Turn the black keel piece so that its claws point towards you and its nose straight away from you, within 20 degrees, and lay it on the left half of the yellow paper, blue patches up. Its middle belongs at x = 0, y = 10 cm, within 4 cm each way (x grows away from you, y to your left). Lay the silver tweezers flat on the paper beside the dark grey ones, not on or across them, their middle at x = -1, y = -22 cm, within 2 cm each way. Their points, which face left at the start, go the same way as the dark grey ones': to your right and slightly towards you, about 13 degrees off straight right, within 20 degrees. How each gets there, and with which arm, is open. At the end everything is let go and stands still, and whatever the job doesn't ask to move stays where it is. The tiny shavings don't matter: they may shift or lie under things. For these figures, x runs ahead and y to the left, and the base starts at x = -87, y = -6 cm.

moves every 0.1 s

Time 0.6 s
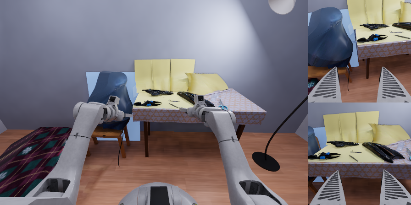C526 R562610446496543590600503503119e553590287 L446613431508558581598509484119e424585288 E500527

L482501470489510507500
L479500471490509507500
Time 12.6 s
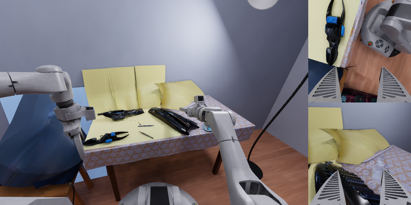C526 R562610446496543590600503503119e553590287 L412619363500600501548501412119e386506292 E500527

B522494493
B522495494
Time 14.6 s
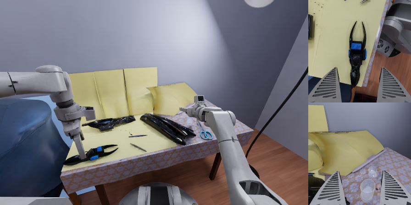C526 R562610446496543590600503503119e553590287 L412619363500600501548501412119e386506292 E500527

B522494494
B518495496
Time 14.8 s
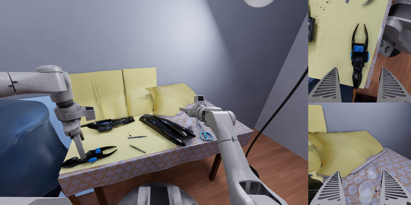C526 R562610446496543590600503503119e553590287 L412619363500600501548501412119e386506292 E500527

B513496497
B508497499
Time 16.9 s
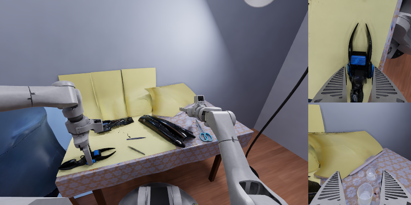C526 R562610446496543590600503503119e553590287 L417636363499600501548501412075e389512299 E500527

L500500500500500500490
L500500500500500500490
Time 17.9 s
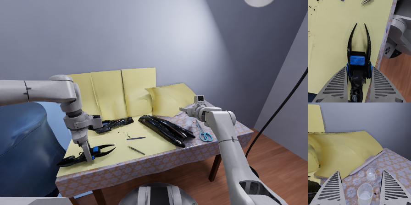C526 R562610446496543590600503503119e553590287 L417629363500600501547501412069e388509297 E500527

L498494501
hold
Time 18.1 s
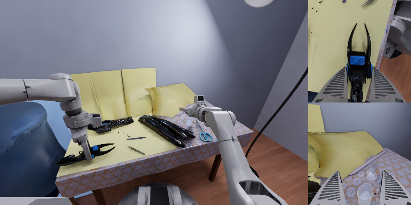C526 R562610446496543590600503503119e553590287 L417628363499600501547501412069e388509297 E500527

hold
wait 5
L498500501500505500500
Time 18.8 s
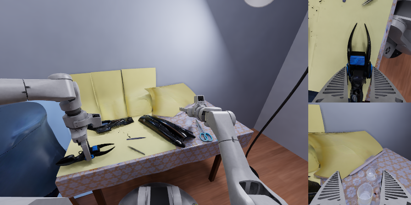C526 R562610446496543590600503503119e553590287 L416628363499600501547501412069e388509297 E500527

L496500502500511500500
L496498505500517499500
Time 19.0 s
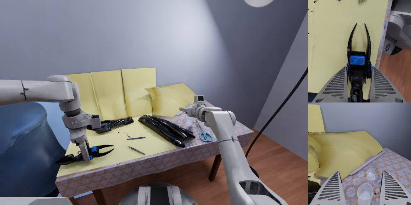C526 R562610446496543590600503503119e553590287 L415628363499600500538501408069e388508296 E500527

L495498506500519499500
L494498506501519499500
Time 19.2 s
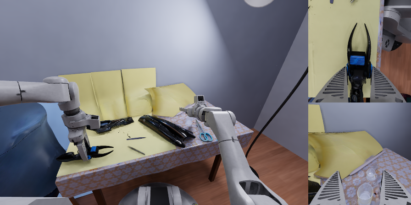C526 R562610446496543590600503503119e553590287 L414628364499600500525501403069e387508295 E500527

L493498506501519499500e499491496
L493499505500520500500e500490498
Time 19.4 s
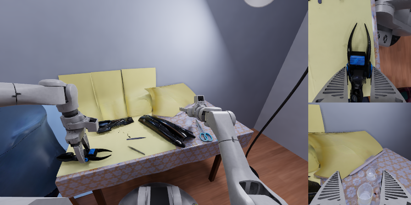C526 R562610446496543590600503503119e553590287 L412629363499600499512499401069e387507294 E500527

L494492512502520500500
L494495509501520499500
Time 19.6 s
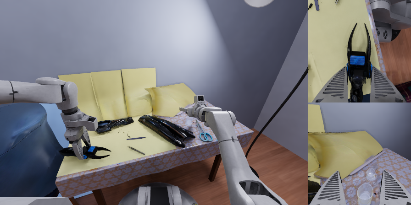C526 R562610446496543590600503503119e553590287 L411628366499600501497501400069e387505294 E500527

L493500504500520499500
L493500504500520499500
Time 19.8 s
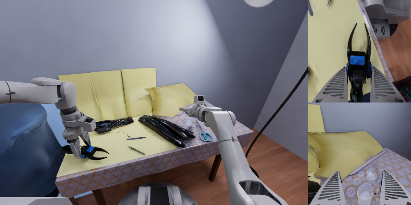C526 R562610446496543590600503503119e553590287 L409628366500600501483501401069e387505293 E500527

L493500503500519499500e504491504
L492500503500519500500e505489506
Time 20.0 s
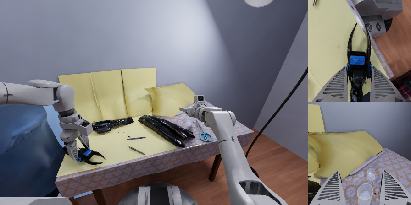C526 R562610446496543590600503503119e553590287 L407630365500600499470499405069e387504294 E500527

L495491513502520500500
L495494511501520499500
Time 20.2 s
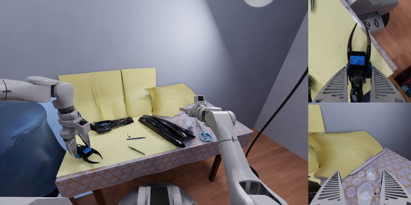C526 R562610446496543590600503503119e553590287 L406628367500600500457500410069e388503295 E500527

L494499505500520499500
L494500504500520500500
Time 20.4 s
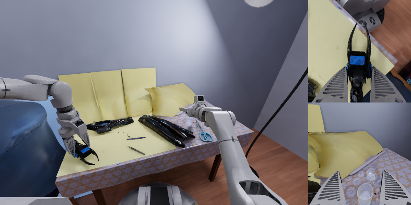C526 R562610446496543590600503503119e553590287 L404628368500600500445500417069e389502296 E500527

L495500504500520500500e509493511
L495500504500520499500e510492513
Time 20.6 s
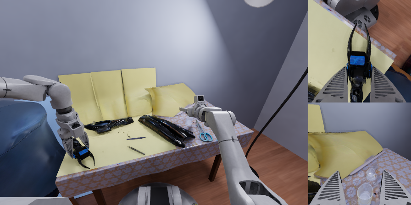C526 R562610446496543590600503503119e553590287 L403629368500600500434500425069e390502298 E500527

L494495508501521499500
L494497507500520499500
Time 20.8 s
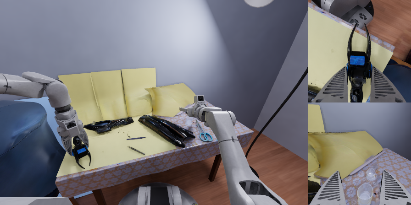C526 R562610446496543590600503503119e553590287 L401628370500600500424501435069e392501300 E500527

L494501503499520500500
L495505502500520500500
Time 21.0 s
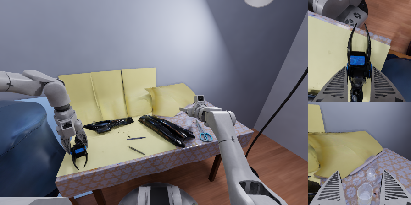C526 R562610446496543590600503503119e553590287 L399628371500600501415500447069e394501302 E500527

L496507502500520499500
L496509500499516499500
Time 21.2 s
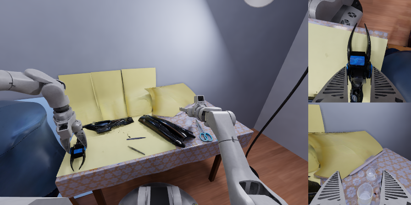C526 R562610446496543590600503503119e553590287 L398630372500600501409500458069e395501305 E500527

L498509499498512499500
L499509499499509499500
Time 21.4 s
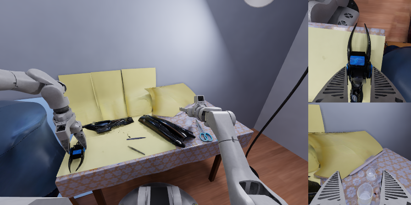C526 R562610446496543590600503503119e553590287 L397631372500600501406500466069e397502307 E500527

L500508499499508500500
L501505498499505500500
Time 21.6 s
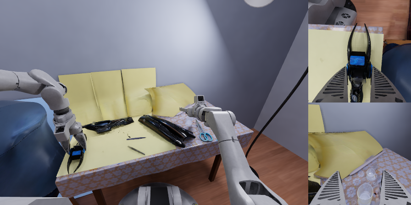C526 R562610446496543590600503503119e553590287 L397633372500600500405500470069e398503308 E500527

L502505499
L502507499
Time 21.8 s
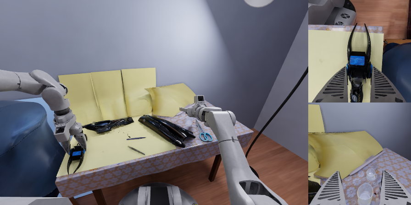C526 R562610446496543590600503503119e553590287 L397634372500600500404500471069e398504308 E500527

L502506499
L501503500500501499531
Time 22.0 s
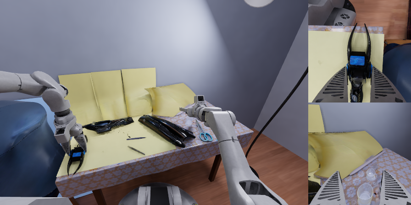C526 R562610446496543590600503503119e553590287 L397635372500600500404500471075e398504308 E500527

L501501501500501499531
L502501499500500499519
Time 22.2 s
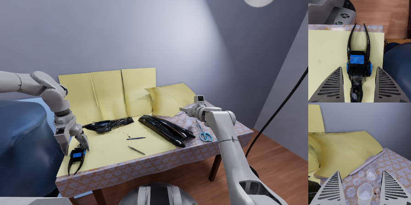C526 R562610446496543590600503503119e553590287 L397635372500600500404500472097e398504308 E500527

L502500498
L502500499
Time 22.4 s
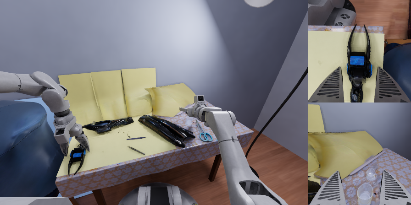C526 R562610446496543590600503503119e553590287 L397635371501600500404501472099e398504308 E500527

hold
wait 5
L500485500
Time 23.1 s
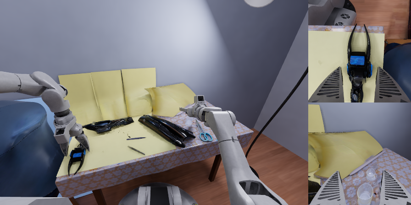C526 R562610446496543590600503503119e553590287 L397635372501600500404501472099e398504308 E500527

L500470500
L514466501500497500500
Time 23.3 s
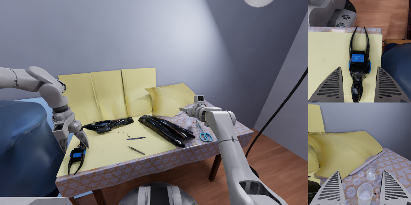C526 R562610446496543590600503503119e553590287 L398628372501600500404501470099e397501307 E500527

L528469503500493500500
L535481506501491500495
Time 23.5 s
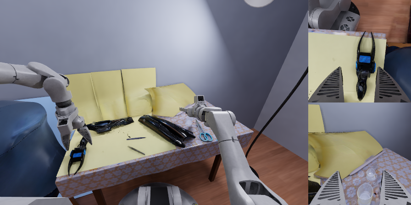C526 R562610446496543590600503503119e553590287 L405623372501600500406501465098e397498305 E500527

L535493506501490501495
L533499504500490501490
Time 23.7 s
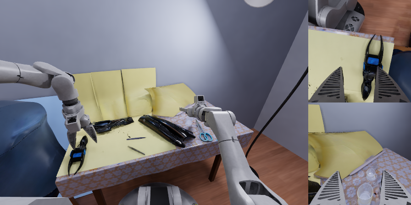C526 R562610446496543590600503503119e553590287 L412622373501600500409501458092e397497305 E500527

L533500504500491500490
L534501504500490500490
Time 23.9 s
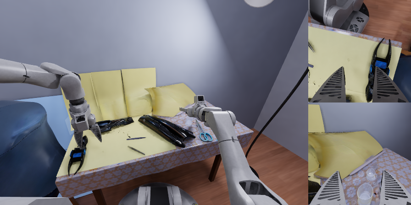C526 R562610446496543590600503503119e553590287 L419622374501600500412501452084e398496306 E500527

L533501503500490501490
L533501502500491501490
